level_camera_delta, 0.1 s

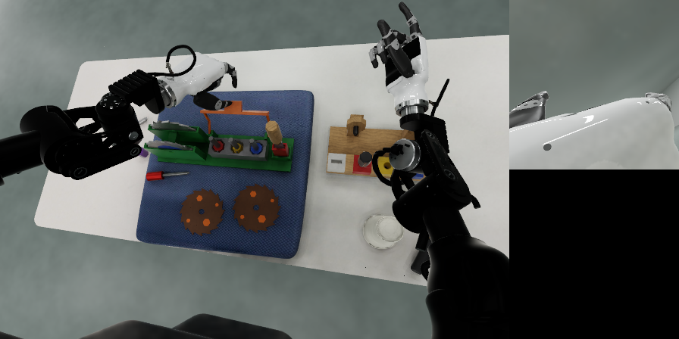R 140 471 392, -31 -70 64, 46 48 75, 96, tips -34 81 226, -22 195 195, -40 120 159, -60 125 150, -80 130 142. L -168 565 324, 52 85 -4, 37 -18 91, 30, tips 36 122 223, 31 169 208, 41 123 159, 61 128 151, 82 135 145. Camera 745, -20 95 25, 98 20 0

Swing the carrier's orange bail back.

Rt500500500 L503507506499501500505t500500500i500500500
